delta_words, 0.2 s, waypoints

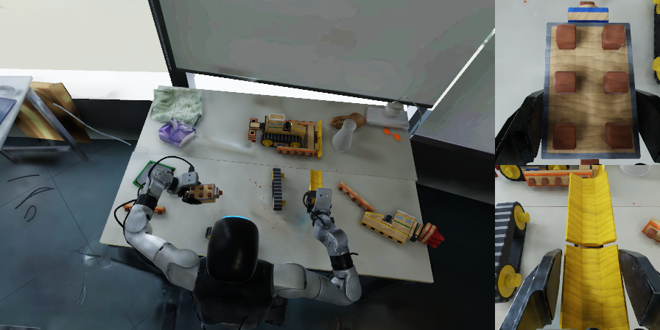R 249 985 451, 8 50 86, 100 1 -10, 43. L -175 1018 476, 70 71 0, 2 -2 -100, 63. Camera 1107, 0 86 51, 100 0 0

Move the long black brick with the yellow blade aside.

R right 13 down 18 near 5 tipnear 2 cw 1 close 43 L tipaway 0 close 41
